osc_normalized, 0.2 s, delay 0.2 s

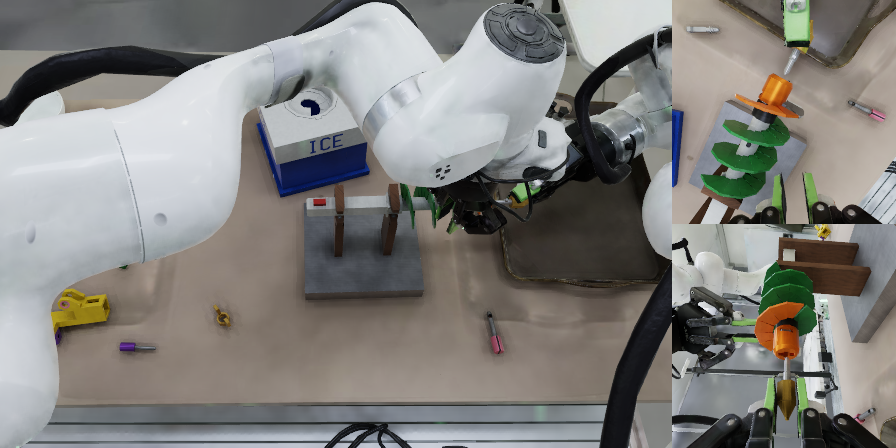R 457 -299 146, -55 84 -1, 8 4 -100, 18. L 385 -174 202, 9 -2 -100, -81 -59 -6, 17. Camera -13 -7 858, 51 -2 -86, -1 -100 2

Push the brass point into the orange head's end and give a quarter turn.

[0.000, 0.039, 0.001, -0.004, -0.003, 0.005, 1.00, 0.000, 0.000, 0.000, 0.000, 0.000, 0.000, 0.61]
